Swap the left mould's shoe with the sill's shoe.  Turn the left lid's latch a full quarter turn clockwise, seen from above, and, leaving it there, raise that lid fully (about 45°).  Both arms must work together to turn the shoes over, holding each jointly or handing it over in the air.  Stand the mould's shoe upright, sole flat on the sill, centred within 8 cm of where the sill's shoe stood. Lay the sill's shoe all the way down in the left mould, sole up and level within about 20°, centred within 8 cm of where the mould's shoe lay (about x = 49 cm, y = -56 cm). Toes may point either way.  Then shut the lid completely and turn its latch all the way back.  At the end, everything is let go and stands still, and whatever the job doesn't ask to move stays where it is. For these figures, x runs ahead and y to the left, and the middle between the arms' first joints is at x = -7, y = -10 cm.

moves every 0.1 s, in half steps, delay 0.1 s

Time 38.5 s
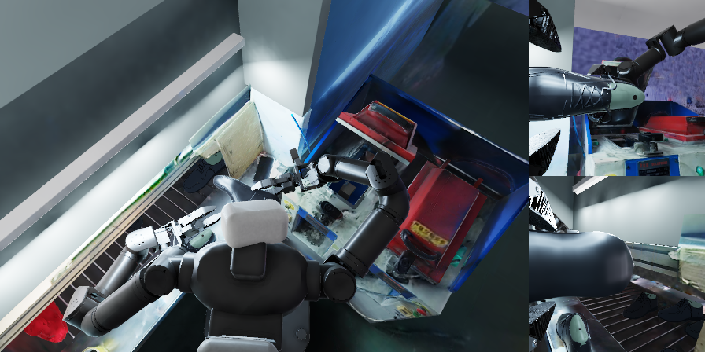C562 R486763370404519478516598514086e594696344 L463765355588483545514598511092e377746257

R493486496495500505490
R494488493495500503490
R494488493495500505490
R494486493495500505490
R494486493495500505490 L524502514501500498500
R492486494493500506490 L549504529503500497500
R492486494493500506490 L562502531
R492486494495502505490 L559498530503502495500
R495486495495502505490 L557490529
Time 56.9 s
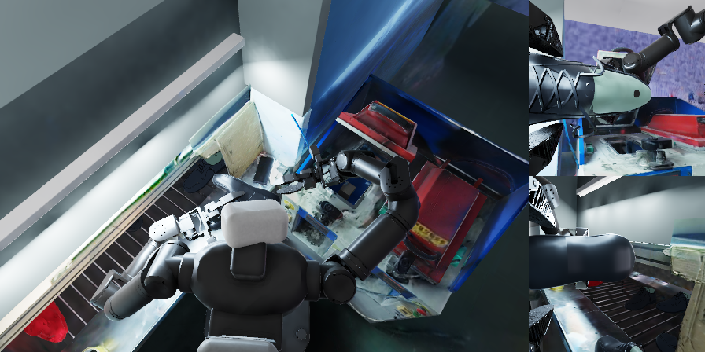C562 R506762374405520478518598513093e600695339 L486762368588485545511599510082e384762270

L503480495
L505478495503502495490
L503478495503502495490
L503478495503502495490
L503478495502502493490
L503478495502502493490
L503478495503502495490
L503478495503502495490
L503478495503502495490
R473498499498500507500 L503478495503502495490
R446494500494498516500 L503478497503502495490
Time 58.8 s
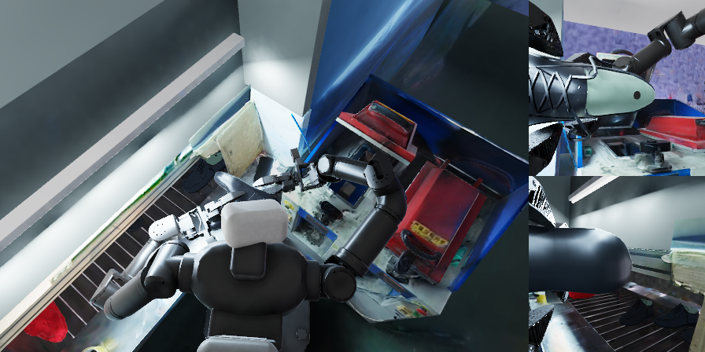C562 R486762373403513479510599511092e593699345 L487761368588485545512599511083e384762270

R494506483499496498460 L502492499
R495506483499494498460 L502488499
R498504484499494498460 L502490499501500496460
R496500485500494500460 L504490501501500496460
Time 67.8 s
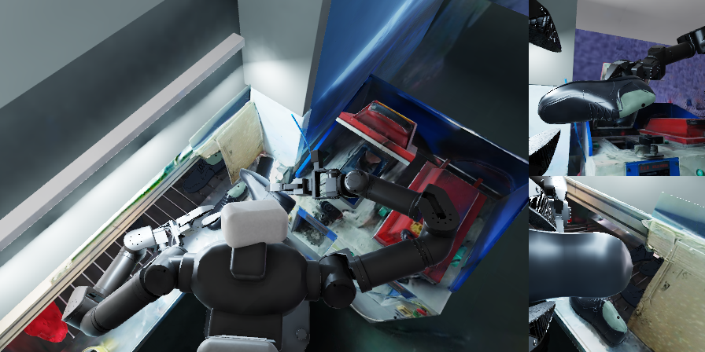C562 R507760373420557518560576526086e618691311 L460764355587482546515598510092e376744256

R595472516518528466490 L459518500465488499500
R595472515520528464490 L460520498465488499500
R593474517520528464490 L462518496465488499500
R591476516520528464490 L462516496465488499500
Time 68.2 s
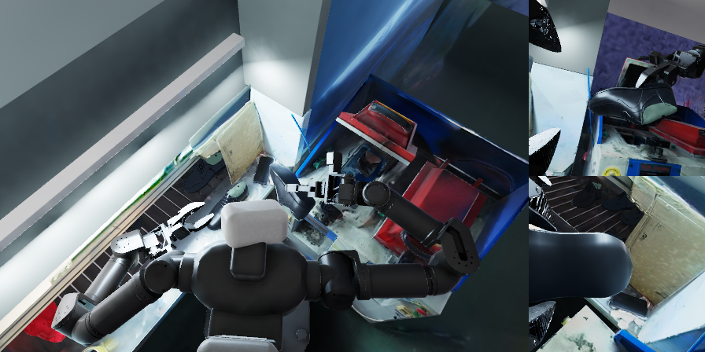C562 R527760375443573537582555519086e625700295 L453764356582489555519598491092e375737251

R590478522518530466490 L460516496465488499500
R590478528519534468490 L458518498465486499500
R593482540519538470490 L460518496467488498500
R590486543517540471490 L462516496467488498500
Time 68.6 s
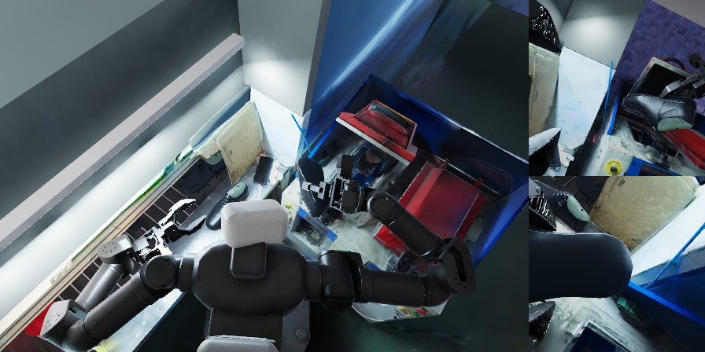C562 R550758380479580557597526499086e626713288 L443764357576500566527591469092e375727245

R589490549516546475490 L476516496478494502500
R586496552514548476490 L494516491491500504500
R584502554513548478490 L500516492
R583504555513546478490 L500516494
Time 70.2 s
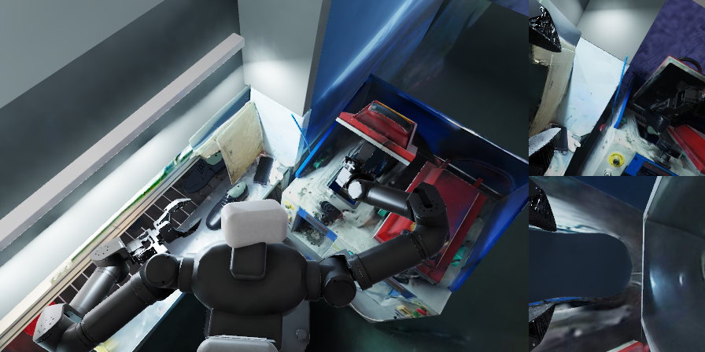C562 R607785417546568556578499438086e616694319 L440765357573508568529587459092e376722243

R501516512 L499506498
R499496513 L499506498
R500482516 L499506498
R500482515 L499506498
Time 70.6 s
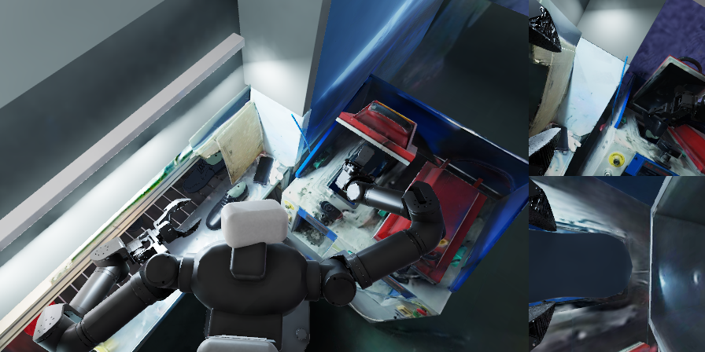C562 R608791417547569556578498437086e614696321 L440765357573508568529587459092e376722243

R500484515 L499506498
R500484515 L499506498
R500484515
R500484515
R500484515
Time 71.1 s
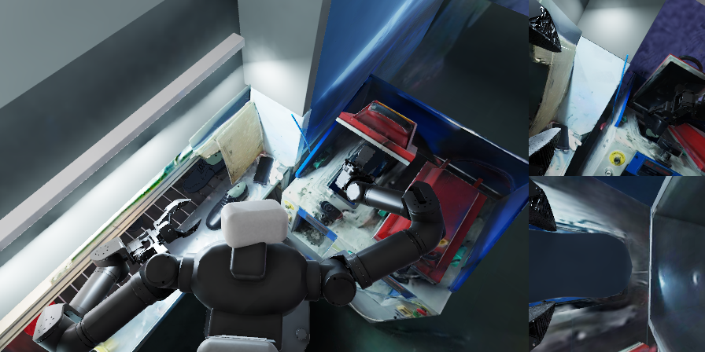C562 R608791418547568556578498437086e614696321 L439766356573509568528587459092e376722243

R499486511
R500492506
R501494504
R501494504
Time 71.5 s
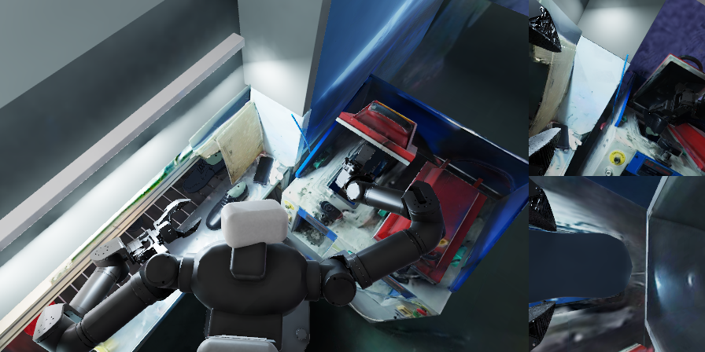C562 R608790419547568557578499437086e614696322 L439766356573509568528587459092e376722243

R501494504
R501494504
R501494504
R501496502
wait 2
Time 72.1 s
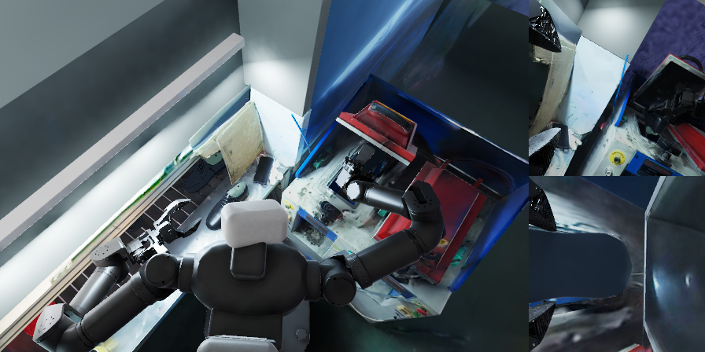C562 R608789419547567557578499438086e614696322 L439766356573509568528587459092e376722243

hold
R498512501
R498526499
R497536495
R498538492
R499532496
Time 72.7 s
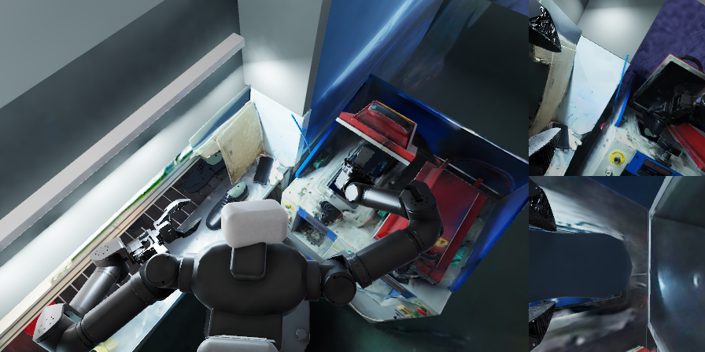C562 R608793419547567558578500437086e614698323 L439766356573509568528587459092e376722243

R497526497
R498522499
R498520499
R499518498
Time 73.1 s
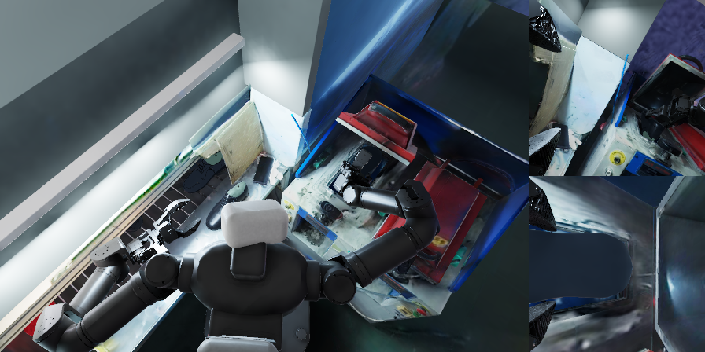C562 R607798419547567558578500437086e613700325 L439766356573509568528587459092e376722243

R501518498
R499512498
R499508498
R499504498
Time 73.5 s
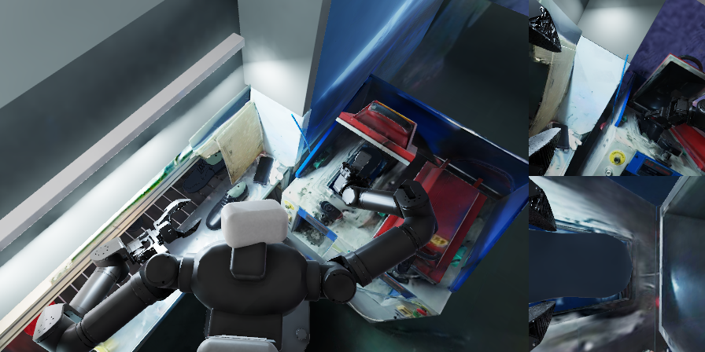C562 R608800419547567558578500437086e612701326 L439766356573509568528587459092e376722243

R499504498
R499504498
R499504498
R499504498
R499504498
R501504498
R501504498
R501504498
R501504498
hold
R501502498498500501514
R501502498500500500508
R502500499500500500507
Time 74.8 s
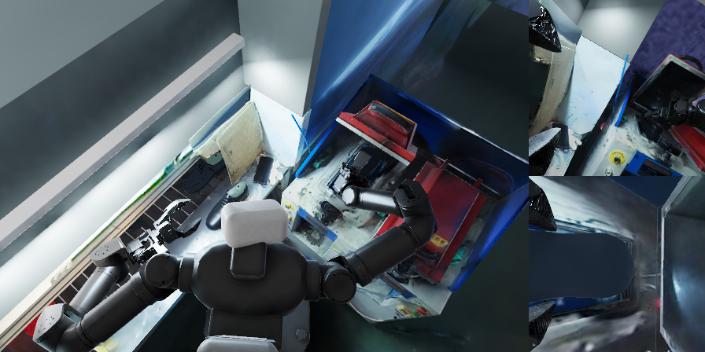C562 R607800419546567558578499438086e612701326 L439766356573509568528587459092e376722243

R500508492
R499508490
R500508492
R499510490
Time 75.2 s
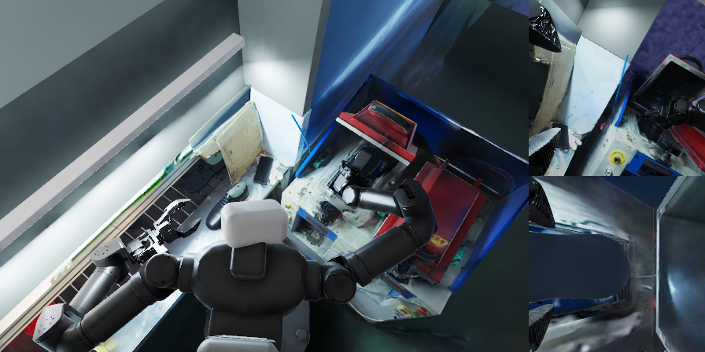C562 R608799420546566559578500438092e612700326 L439766356573509568528587459092e376722243

R499510490
R499510490
R499510490
R496488486
R494466485
R491448488
R489446488499498498500
R482436480499490496500
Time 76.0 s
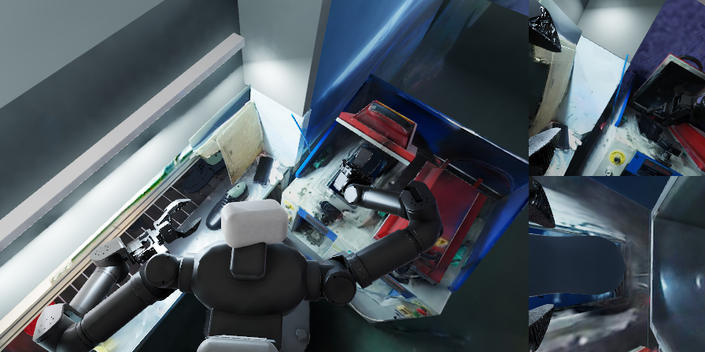C562 R606792418547567558578499438092e614697322 L439766356573509568528587459092e376722243

R475426474498484494500
R466412463499476490500
R458402459501468487500
R452394451501464487500e542526390
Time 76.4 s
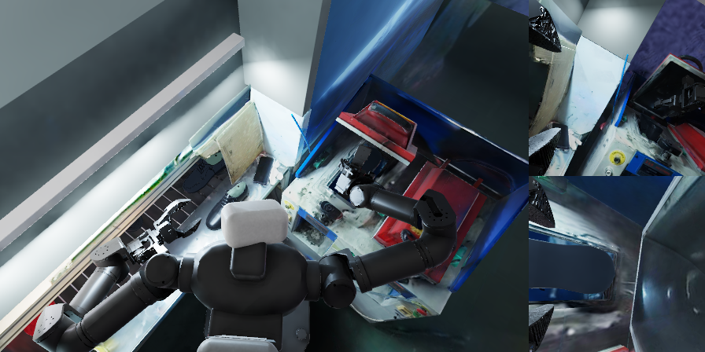C562 R601776412542565563586493450092e619694310 L439766356573509568528587459092e376722243

R450386449500462485500
R444380453503462487500
R443374457505460486500
R437370458505458488500
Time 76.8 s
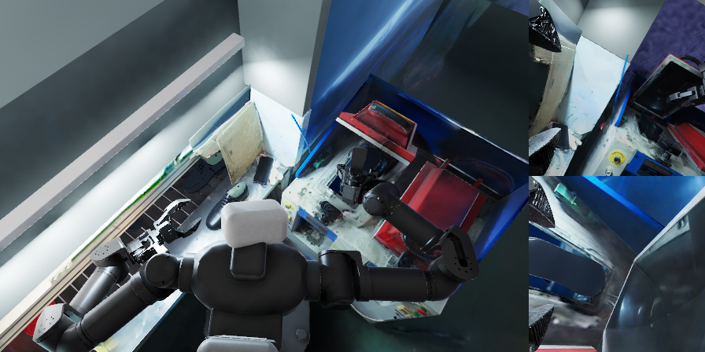C562 R591757400531563571595480476092e626706291 L439766356573509568528587459092e376722243

R441364457507458486500e500502494
R452372457504460484500e503458495
R458384457502462485500
R481384474503468489500
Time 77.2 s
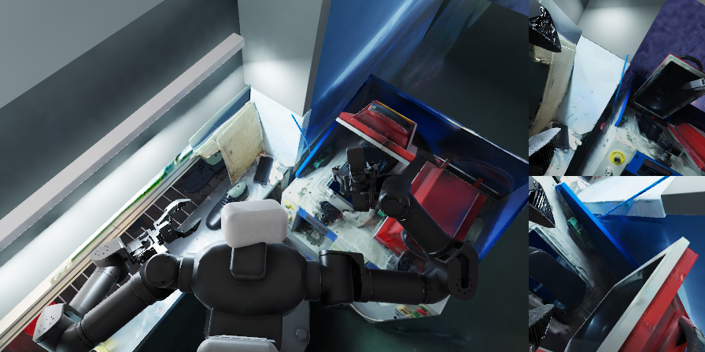C562 R580733390514561578596471505092e626710289 L439766356573509568528587459092e376722243

R496384485504470491500
R523386500505474495500
R538390511504476499500
R561392528505482503500
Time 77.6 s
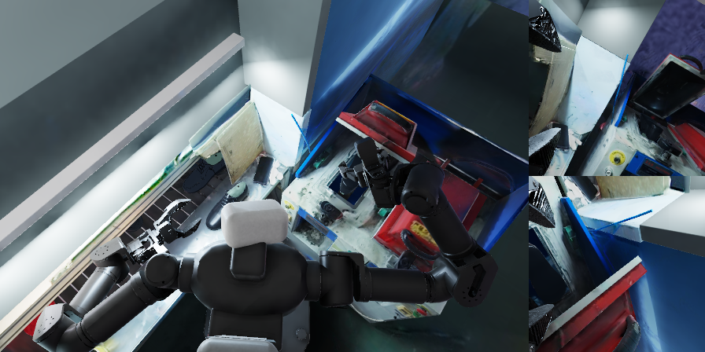C562 R578715387500560580591466525092e626700287 L439766356573509568528587459092e376722243

R574394537505486505500
R581412541503484505500
R585426542502480506500
R592452544499474504500
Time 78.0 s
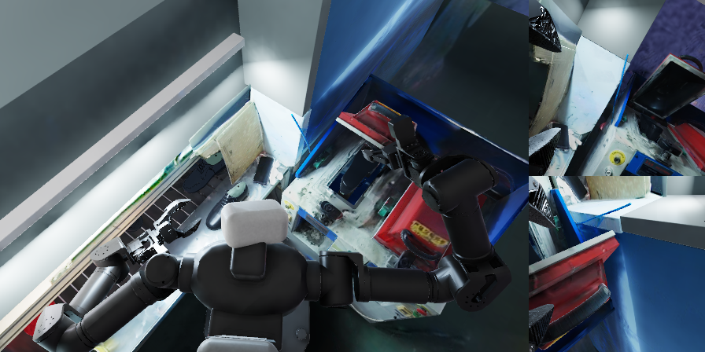C562 R591695394488557581588468536092e624692285 L439766356573509568528587459092e376722243

R599464548501468502500
R606500549498462499500
R611532545495458495500
R611560544490458494500
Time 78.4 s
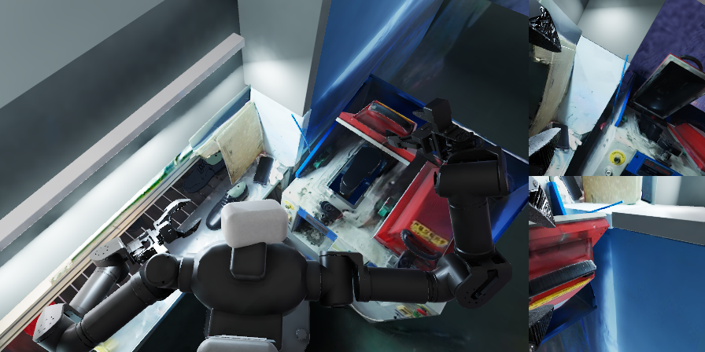C562 R605686403470554579579467552092e624693287 L439766356573509568528587459092e376722243

R604572541489466497500
R560546526493486498500
R525526508
R500506500
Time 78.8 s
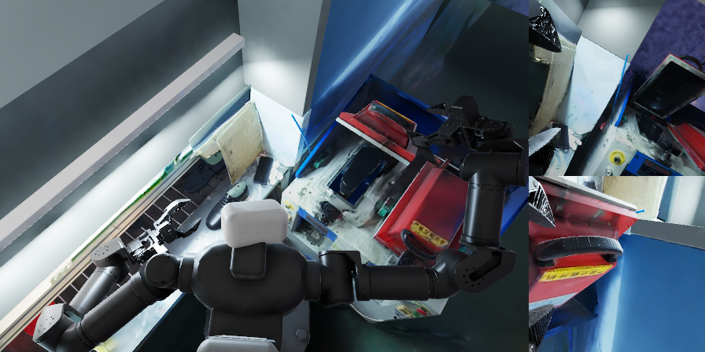C562 R621695409457558569566468568092e624691291 L439766356573509568528587459092e376722243

hold
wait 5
R489514513
R482524525
R477534531
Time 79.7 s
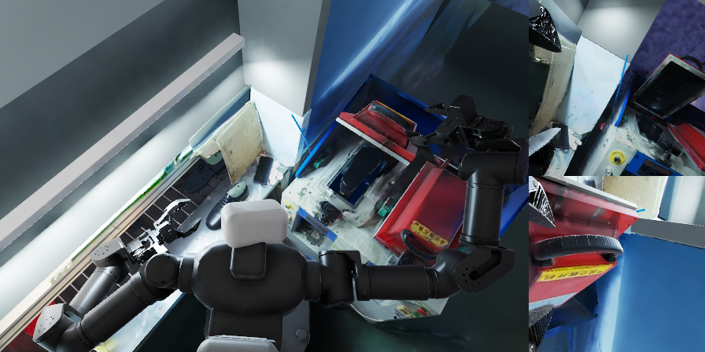C562 R619697411458558570566467567092e624691291 L439766356573509568528587459092e376722243

R479534530
R478534528499500502500
R478534528
R482532511
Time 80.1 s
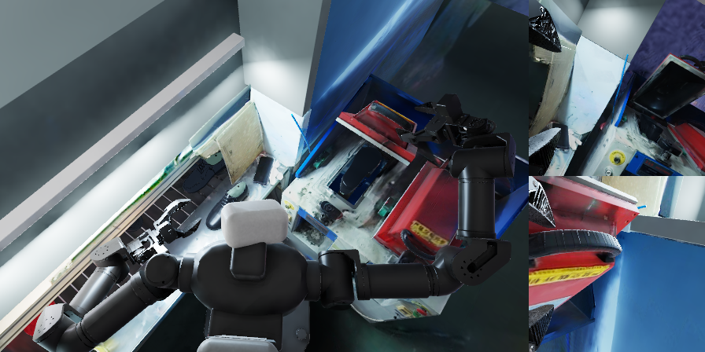C562 R615702417457558570567468567092e623690293 L439766356573509568528587459092e376722243

R483528492
R485520483
R485516483
R485518483
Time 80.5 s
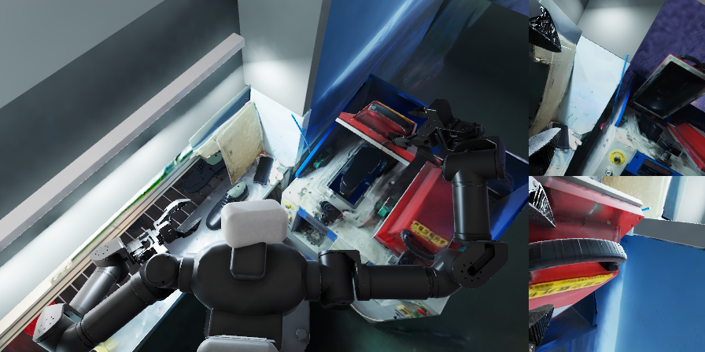C562 R612707416457558569567468568092e624693292 L439766356573509568528587459092e376722243

R483522484
R483522482502500501500
R483522482504500501500
R480526478505500503500
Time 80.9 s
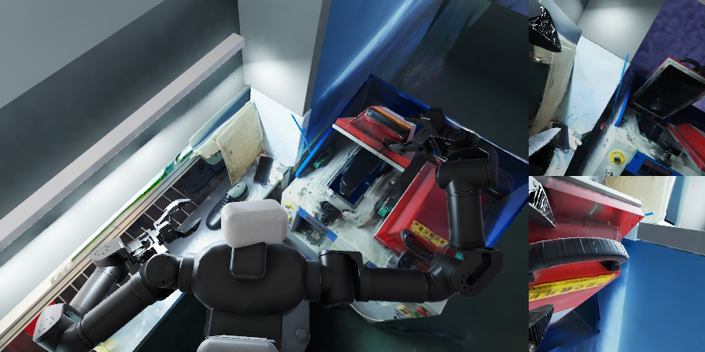C562 R610712412458558570567468567092e626704289 L439766356573509568528587459092e376722243

R477528477507502502500
R473536474507502502500
R472540472507500502500
R471550468507500502500
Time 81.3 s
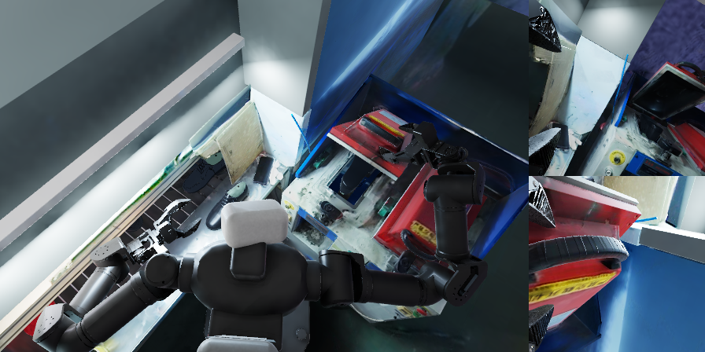C562 R606718408459554573568465564092e625720286 L439766356573509568528587459092e376722243

R473556468508502500500
R472562466508502500500
R475564467509504502500
R477566469510504499500
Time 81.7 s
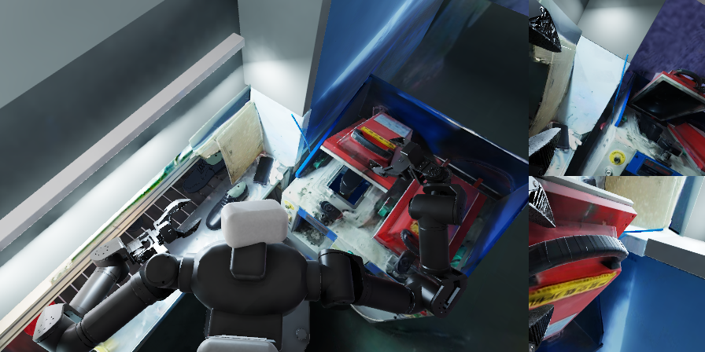C562 R601730402460550577569461561092e621737280 L439766356573509568528587459092e376722243

R478568471512502497500
R480568472511502495500
R482570472511504495500
R483570473511504495500
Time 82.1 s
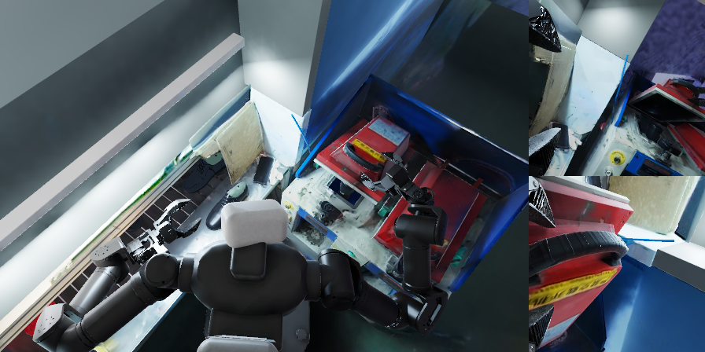C562 R596742396463544582569454556092e612751268 L439766356573509568528587459092e376722243

R483572475511502495500
R486574477511502495500e437542442
R489574480511504495500e436538446
R487574483512502497500
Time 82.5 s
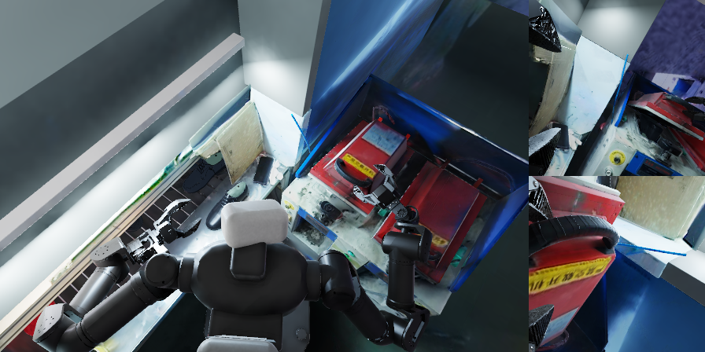C562 R593755392466537586567445550092e601759256 L439766356573509568528587459092e376722243

R485576483512496497500
R490578486510494497500
R493574489508494498500
R496564493508496498500
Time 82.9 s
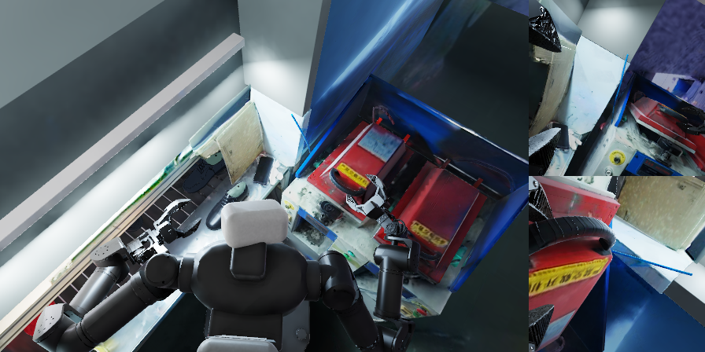C562 R590769389464530588563438547093e592763250 L439766356573509568528587459092e376722243

R498556494508496498500
R499548496508496500500
R501542498506498500500
R502532499504498499500
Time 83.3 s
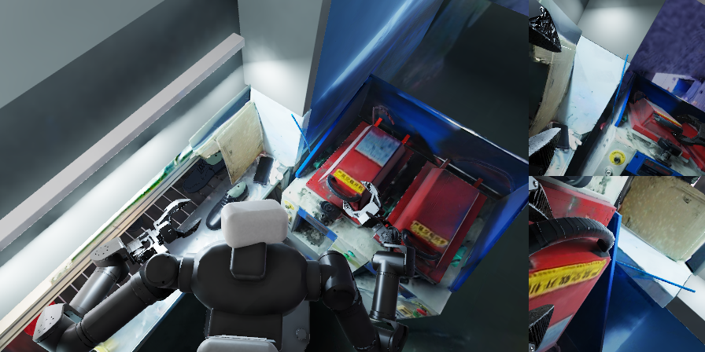C562 R589779388461526588559434545093e589765249 L439766356573509568528587459092e376722243

R502524499
R502520501
R502520499
R502516499
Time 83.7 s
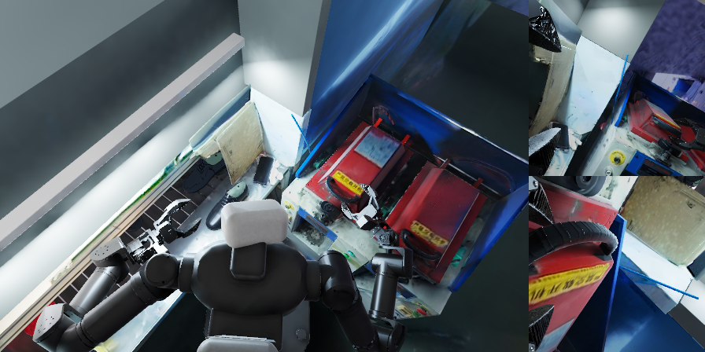C562 R588784388460525588558433545093e588766250 L439766356573509568528587459092e376722243

R502514499
R502510499
R502510499
R502508499
